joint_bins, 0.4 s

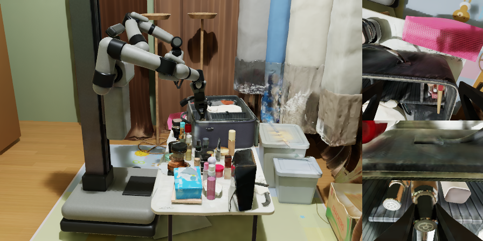R joints -75 -4 -83 -72 -31 -25 -64, 404 168 159, 16 2 -99, -17 99 -1, 24. L joints -34 124 -37 -127 -52 -60 -18, 240 409 263, 1 0 -100, -26 97 -1, 90. Camera 494 -1752 829, -10 93 -34, 99 11 0

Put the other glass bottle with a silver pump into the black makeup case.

140 121 122 140 116 130 135 50 128 128 128 128 128 128 128 254
